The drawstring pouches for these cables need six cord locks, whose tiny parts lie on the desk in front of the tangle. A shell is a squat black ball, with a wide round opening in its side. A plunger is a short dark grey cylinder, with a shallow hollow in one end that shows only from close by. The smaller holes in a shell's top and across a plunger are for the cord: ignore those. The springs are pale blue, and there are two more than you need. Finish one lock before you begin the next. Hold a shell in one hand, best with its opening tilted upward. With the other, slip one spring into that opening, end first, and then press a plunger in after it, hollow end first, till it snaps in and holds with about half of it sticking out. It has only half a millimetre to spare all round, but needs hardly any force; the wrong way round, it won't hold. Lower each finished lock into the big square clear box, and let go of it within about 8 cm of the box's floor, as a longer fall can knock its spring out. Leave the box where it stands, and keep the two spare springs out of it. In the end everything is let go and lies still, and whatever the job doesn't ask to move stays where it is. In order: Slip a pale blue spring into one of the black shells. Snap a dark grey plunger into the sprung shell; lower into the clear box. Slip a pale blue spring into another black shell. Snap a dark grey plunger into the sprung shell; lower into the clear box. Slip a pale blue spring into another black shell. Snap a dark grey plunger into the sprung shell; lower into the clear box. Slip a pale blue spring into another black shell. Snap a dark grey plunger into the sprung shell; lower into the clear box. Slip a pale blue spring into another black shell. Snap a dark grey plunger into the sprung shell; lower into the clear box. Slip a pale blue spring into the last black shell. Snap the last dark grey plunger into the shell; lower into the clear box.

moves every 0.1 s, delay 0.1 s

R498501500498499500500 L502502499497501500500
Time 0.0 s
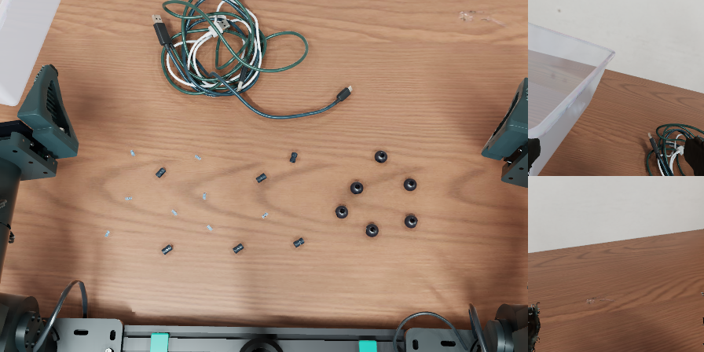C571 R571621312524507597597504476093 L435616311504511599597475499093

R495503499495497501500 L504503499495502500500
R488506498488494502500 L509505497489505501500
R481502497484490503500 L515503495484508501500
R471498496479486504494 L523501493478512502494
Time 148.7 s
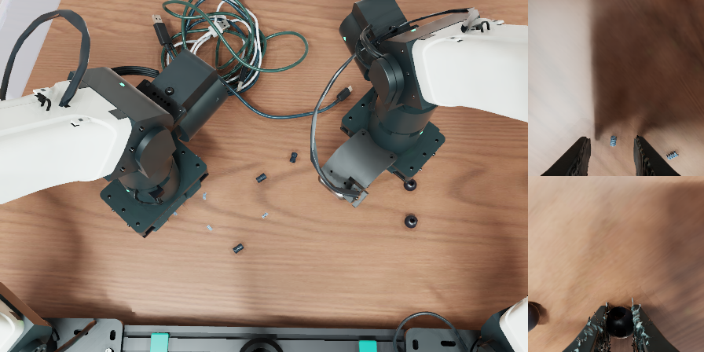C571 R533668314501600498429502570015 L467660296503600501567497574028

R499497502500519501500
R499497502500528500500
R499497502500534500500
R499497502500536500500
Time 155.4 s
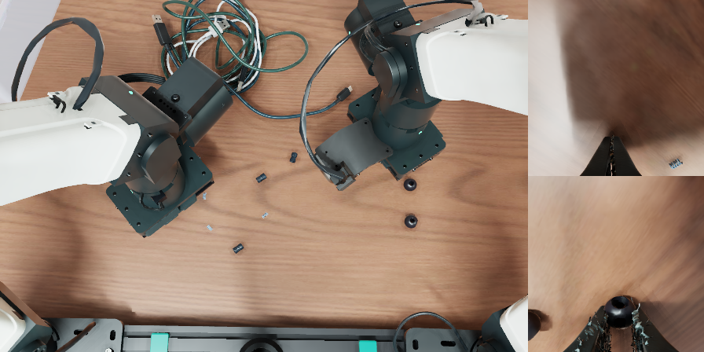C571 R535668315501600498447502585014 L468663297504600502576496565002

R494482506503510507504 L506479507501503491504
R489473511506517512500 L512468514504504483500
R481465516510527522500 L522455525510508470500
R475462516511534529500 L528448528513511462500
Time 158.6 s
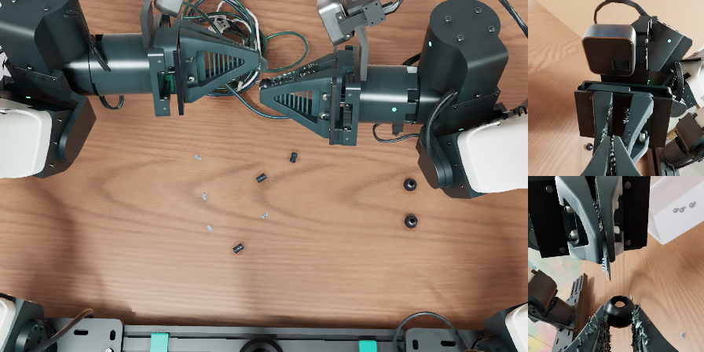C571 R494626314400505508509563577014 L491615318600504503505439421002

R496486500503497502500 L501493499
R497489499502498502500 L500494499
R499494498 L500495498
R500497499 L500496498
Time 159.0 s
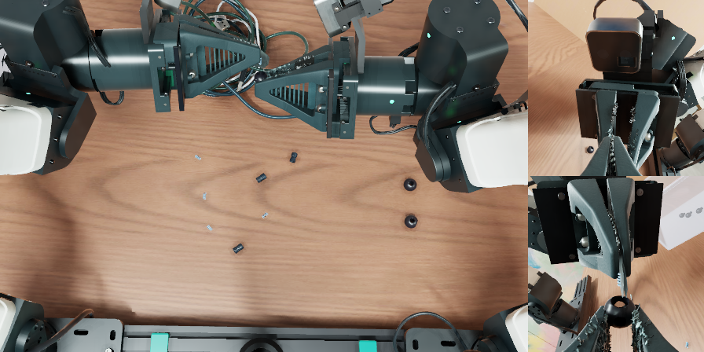C571 R493623314400503506506561579014 L491614318600504503505439421002

R500498500 L500497498
hold
hold
hold
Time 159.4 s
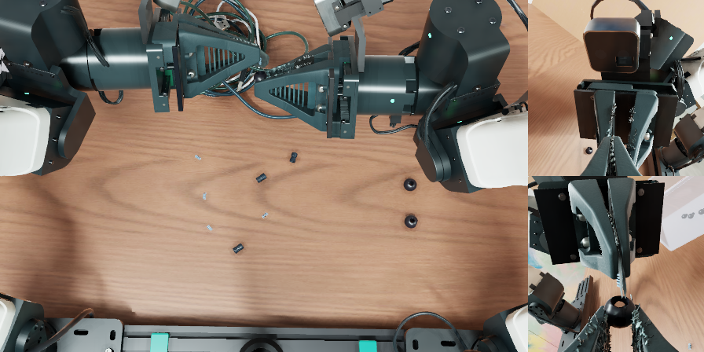C571 R493622314400502505506561579014 L491613318600503502504440420002

hold
L500501499
L501502498
L501502498
L500504497
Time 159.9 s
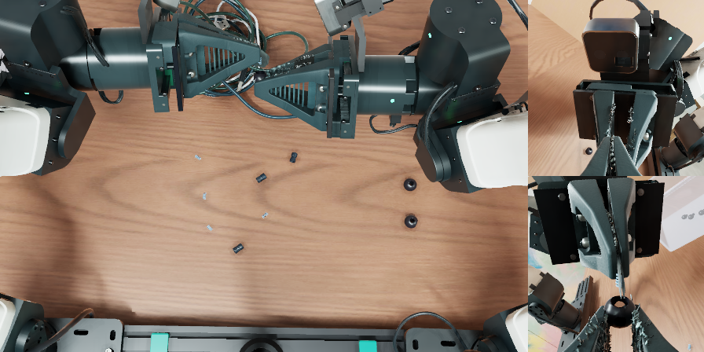C571 R493622314400502505505561579014 L491613318600503502503441420002

L500505497
L500507496
L500509495
L500512494
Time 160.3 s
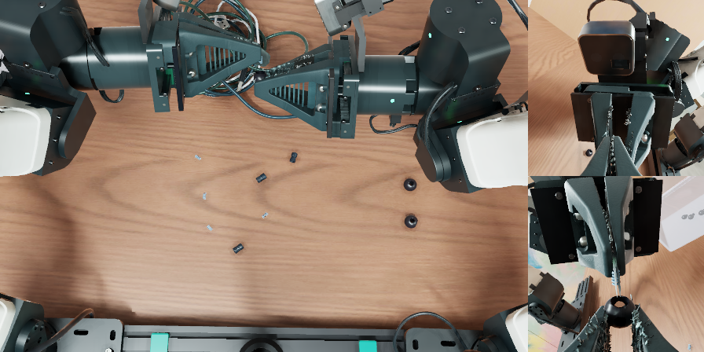C571 R493622314400502505505561579014 L491612318600502502503442418002

L499513494496500501500
L499513495495500501500
L499513496495500501500
L499513496495500501500
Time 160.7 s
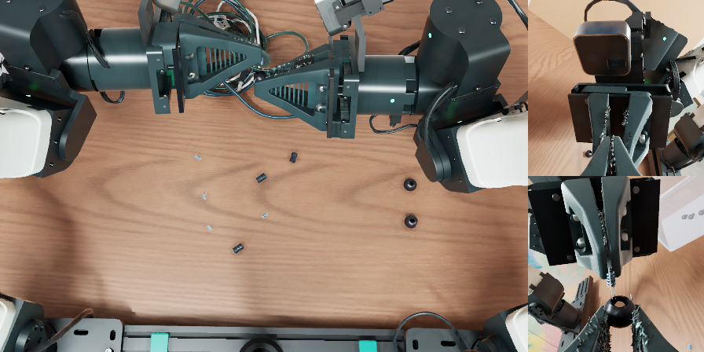C571 R493622314400502505505561579014 L491612317600502502502443418002

L499513496495500501500
L499513496495499501500
L499512497496499501500
L500509499
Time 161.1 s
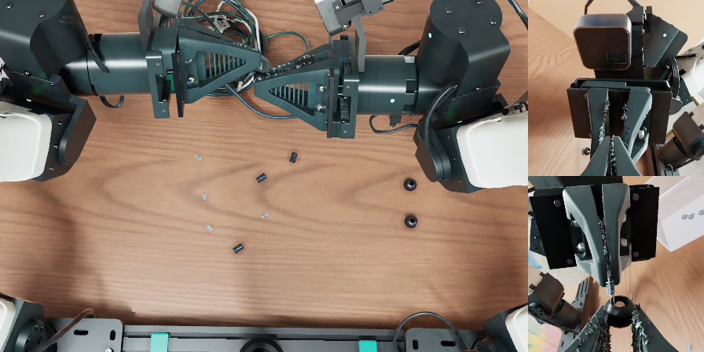C571 R493622314400502505505561579014 L491613316600502501502441419002

L500505500
L500503501
hold
hold
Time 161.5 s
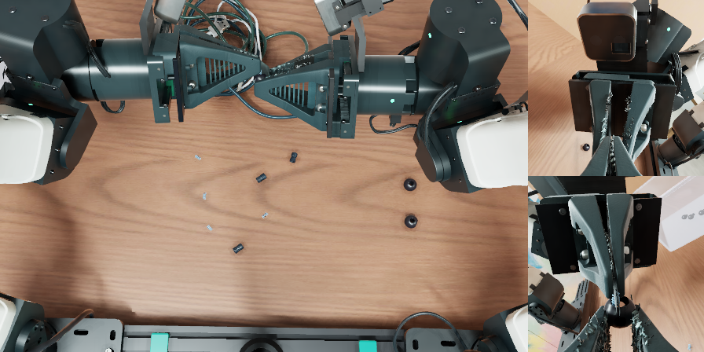C571 R493622314400502505505561579014 L491614316600503501503440420002

L500501501500500500517
L500500500500500500517
L500500500500500500510
hold
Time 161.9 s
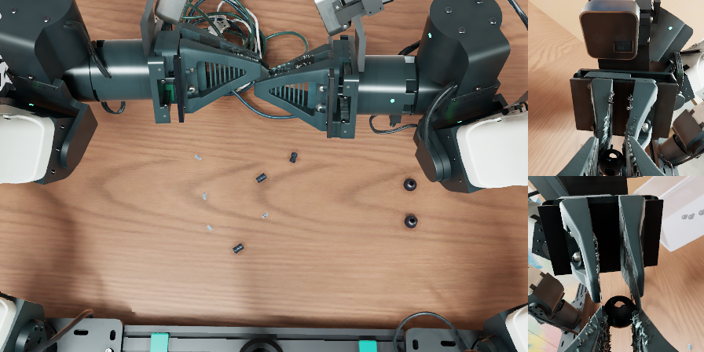C571 R493622314400502505505561579014 L491615316600503501503440420018

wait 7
L500497501
L500495503
R503503500 L496492505
R507506500500501500500 L491489506
R517507508500506499500 L483483506
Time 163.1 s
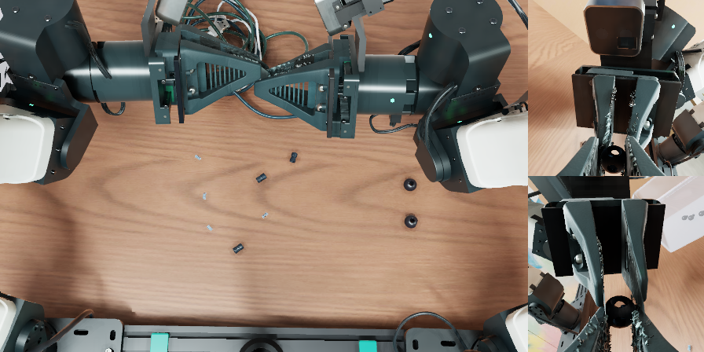C571 R493622314400502505505560580014 L491616316600504501503438422018

R526508516499510499500 L474480507504500499500
R532506522498512499500 L477484502503500500500
R531504523498512499500 L485490497502501502500
R526502519499510499500 L493498492499500505508
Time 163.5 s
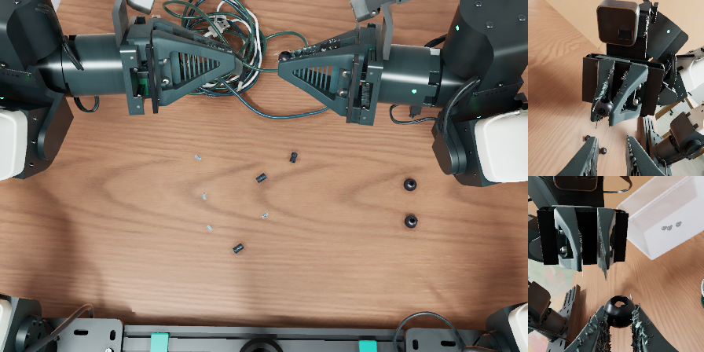C571 R500622320401502516514560579014 L485615317600505504507432427018

R522501517499508500500 L497502491499499507508
R516499513500506500500 L501506490500497511500
R512498510500505500500 L504510491499496515500
R507498506 L507515489499497522500
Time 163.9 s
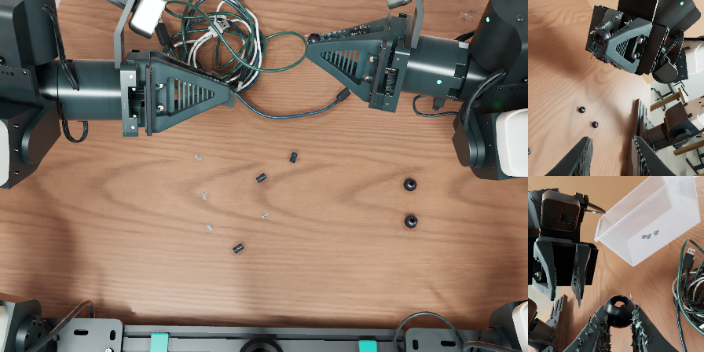C571 R507622325403502524520561577014 L483620311599517503516421441026

R505498505 L509519489500498527500
R504498504 L508524487503501534500
R504498504 L507529485504503540500
R504498504 L504531486507506543500
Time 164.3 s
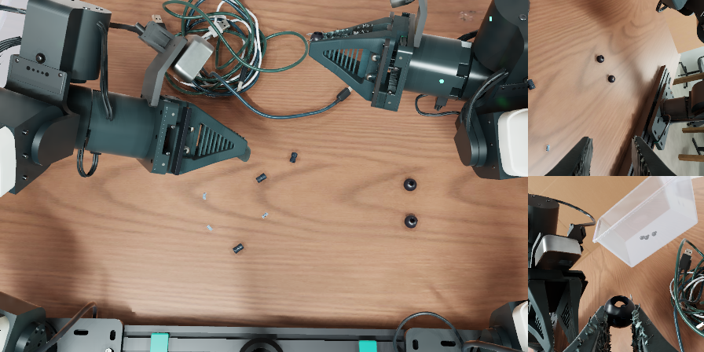C571 R507622325403502525521561577014 L487629301588547495540422452026

R504498504 L502532488509509545500
R503498503 L498534491511511545500
R502499502 L496535492512513544500
L494532495513514540500
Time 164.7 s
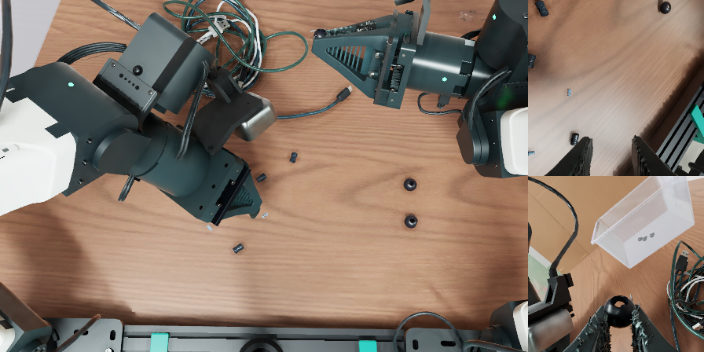C571 R508622326403502526522561577014 L491640290555582485563448443026

L494529497514514536500
L495526500513513530500
L496524501512512526500
L497522504510509519500
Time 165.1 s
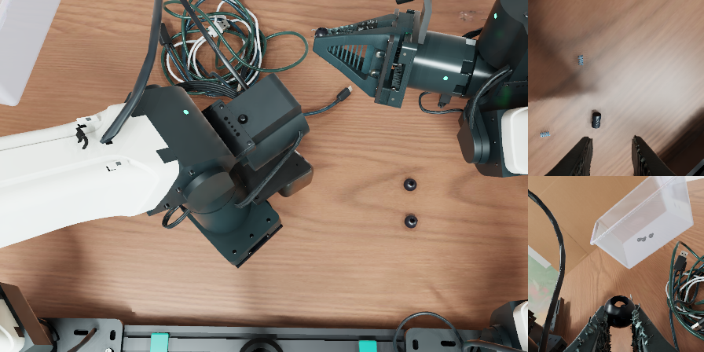C571 R508622326403502526522561576014 L491651283518597487564478426026

L498521505509507515500
L499515507506504509500
L501511507505502505500
L503504508504500502500
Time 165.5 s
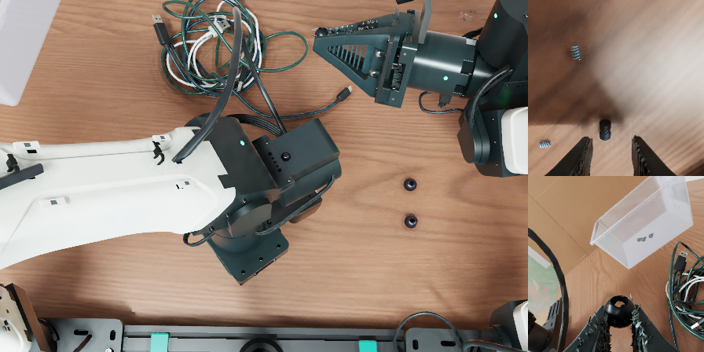C571 R508622326403502526522561576014 L490658282502600492560493420026

L502502506
L502501504
L502500504
L502500504
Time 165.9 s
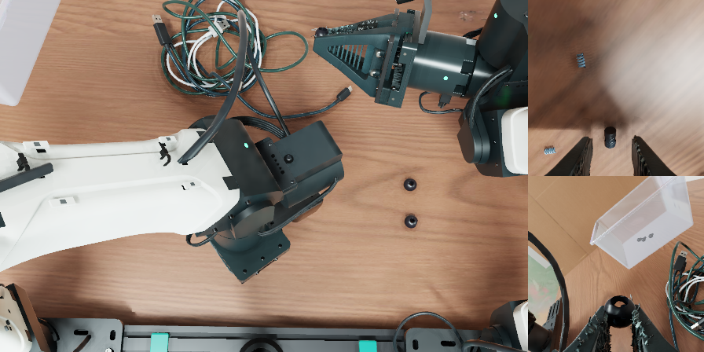C571 R508622326403502526522561576014 L490659283501600494559495420026

L502500504
L503500504
L503499504
L503498503
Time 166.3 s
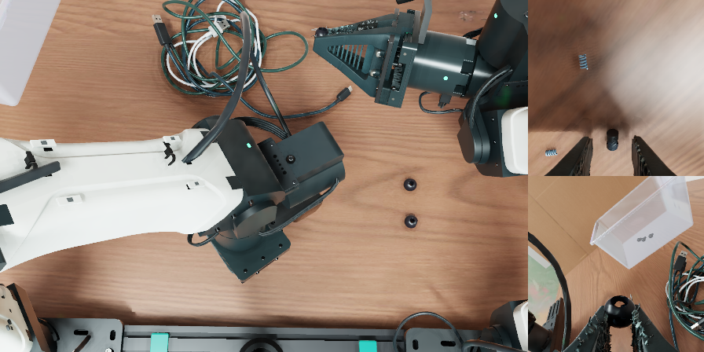C571 R508622326403502526522561576014 L490659283500600495560496420026

L502499502
hold
hold
hold
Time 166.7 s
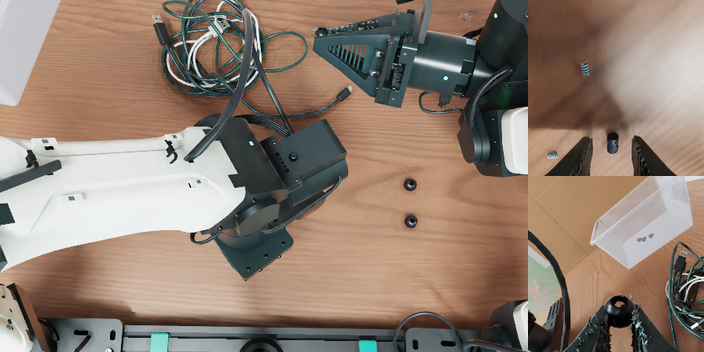C571 R508622326403502526522561576014 L491659284500600495560496420026

hold
L500503500
L501506500500501500500
L501507500
L499507499
L497507499
L497507498
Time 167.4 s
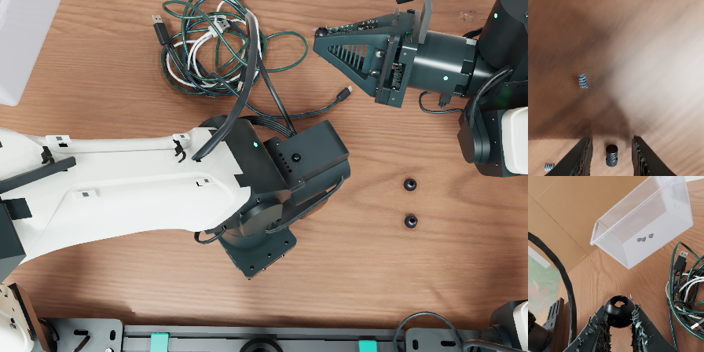C571 R508622326403502526522560576014 L492661284501600496560496420026

L496508497
L494507496
L493506496
L493505496
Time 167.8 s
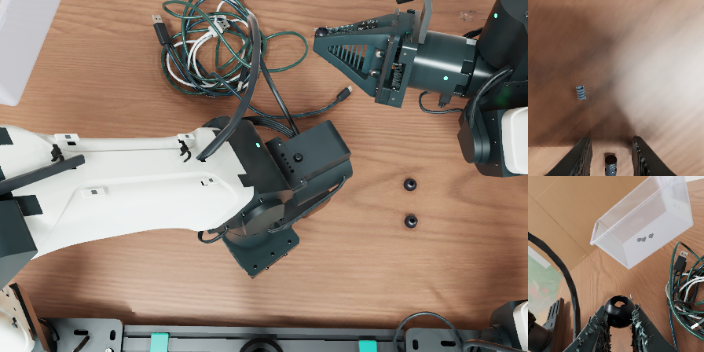C571 R508622326403502526522561576014 L493661285502600496560496420026

L493505496
L493505496
L493505496
L493505496
L494504496
L496502498
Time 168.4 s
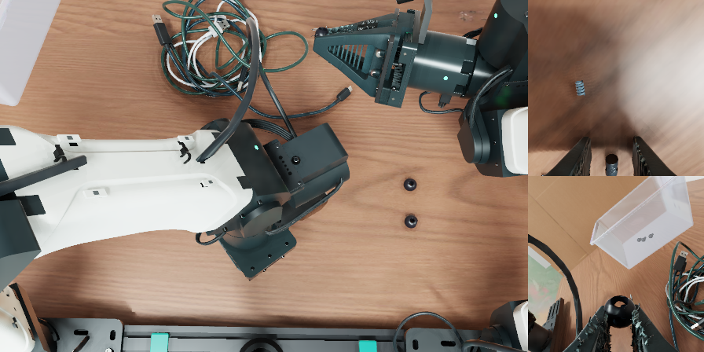C571 R508622326403502526522560576014 L492662284501600496560496420026

L498501499
L498501499
L498501499
L498501499
L498501499
L498501498
L498501498
L498501499
L498501499
L498501499
L497501498499501501494
L497501498499500501494
L497501498499500501489
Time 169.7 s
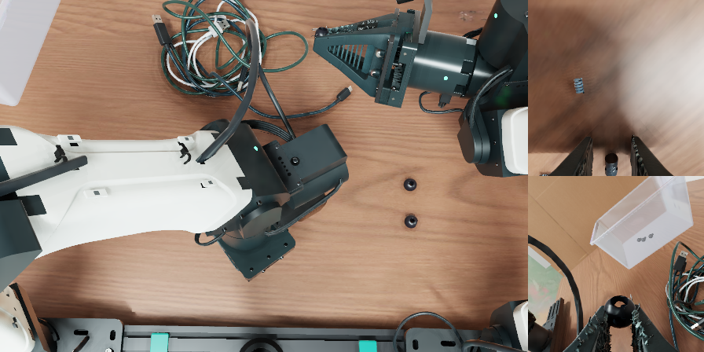C571 R508622326403502526522560576014 L492663284501600495560496420022

L497501498499500501489
L497501498499500501491
L497501498499500501494
L498501498499500501495
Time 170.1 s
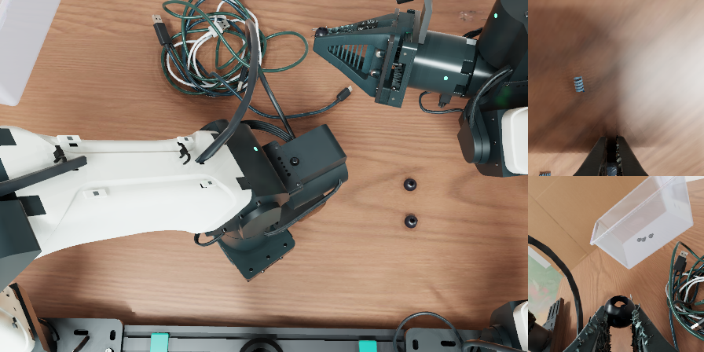C571 R508622326403502526522561576014 L491663284501600495560496420006

L498501498499500501495
L499496500
L501491501499499499500
L505478508497495492504
L511466515495490484500
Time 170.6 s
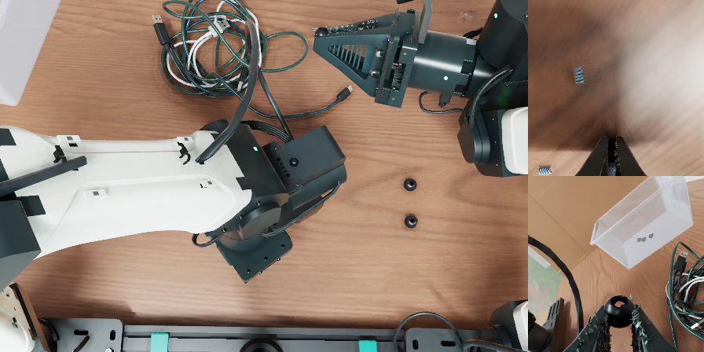C571 R508622326403502526522561576014 L490662283499600494560496420005

L516452525493484472500
L522444530492482463500
L523440532492482456500
L522440531492483453500
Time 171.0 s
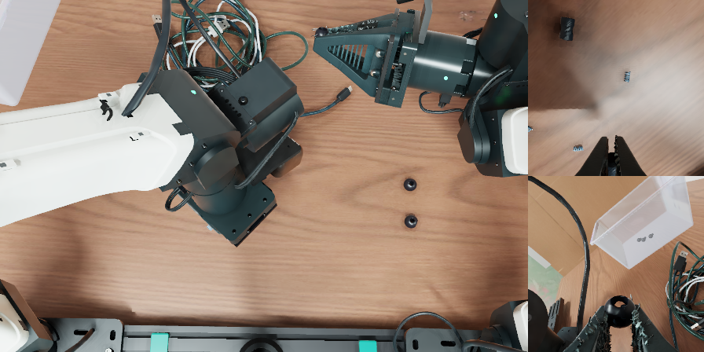C571 R508622326403502526522561576014 L489652292521597489572477435006

L519439530493486450500
L513440526493489449500
L510437525496494448500
L508433525499497447500
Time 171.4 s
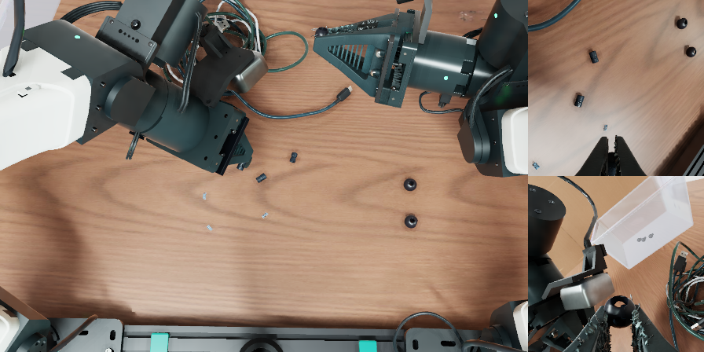C571 R508622326403502526522561576014 L490639306565576495565442451006

R496501496500498500500 L507432522502501449500
R493501492500497500500 L505433517503504453500
R484503483500493500500 L504442508502508462500
R476505473500489500500 L503453502499509470500
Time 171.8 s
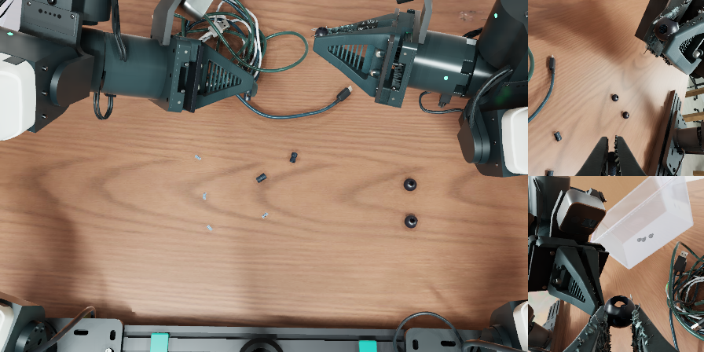C571 R508622326403502525522560577014 L489623319593537505534423446006

R470507467500486500500 L503468497497509479500
R470508465499486499500 L503477496495508484500
R474508469498488499500 L504484495495507489500
R477506474498489499500 L504489495494506492500
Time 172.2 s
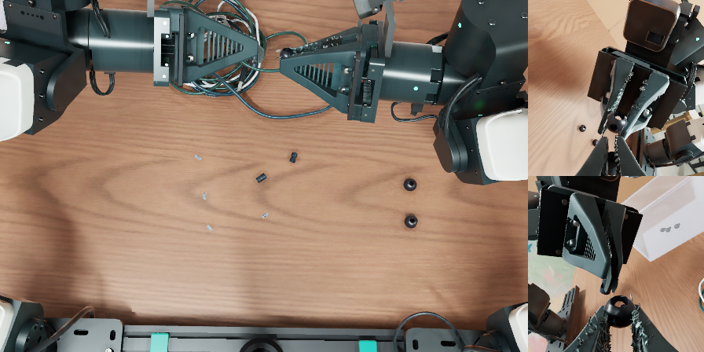C571 R498622319401502513511560580014 L491614322599515501513421440006

R485503483499493499500 L503493494494505495500
R490501490499495499500 L504495494496504497500
R494499495 L503494494497504497500
R495498496502498500500 L502494495499504498500
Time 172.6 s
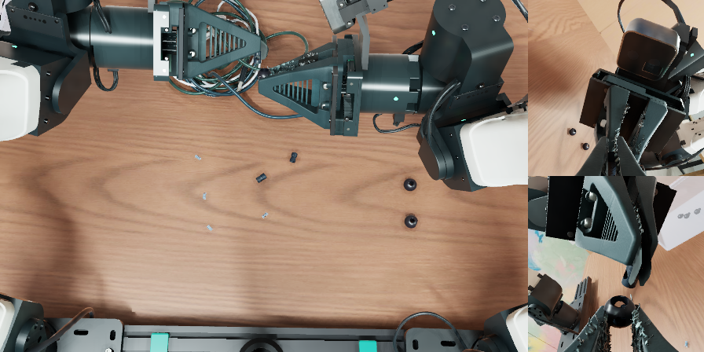C571 R494622315400503506507562578014 L491614322599512500510418443006

R496499496503498500500 L502495495499504498500
R496500496502498500500 L502494495499504498500
R496500496 L502494495500504498500
R496500496 L502493495500504498500
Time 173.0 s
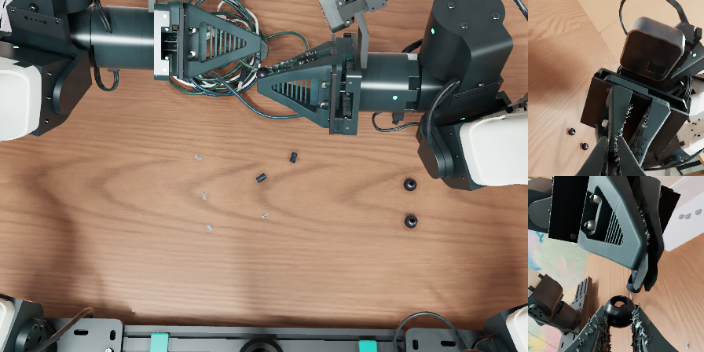C571 R494622314400503506506562578014 L491614322599512500509418444006

R497500497 L502493495501503498500
L501494497
L501495498
L500497499
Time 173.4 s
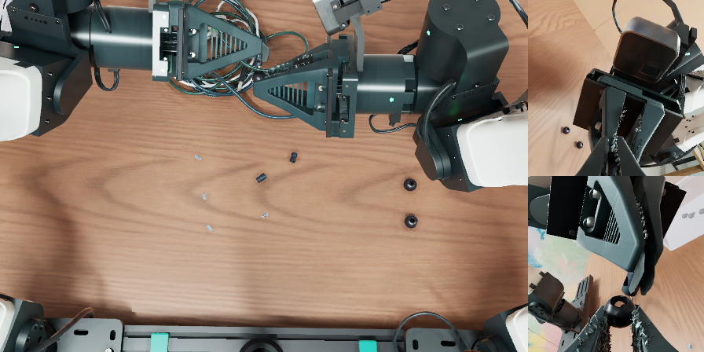C571 R493622314400503505506561579014 L492613321599510497507417444006

L500497500
L500497500
L500498501
L500498501
hold
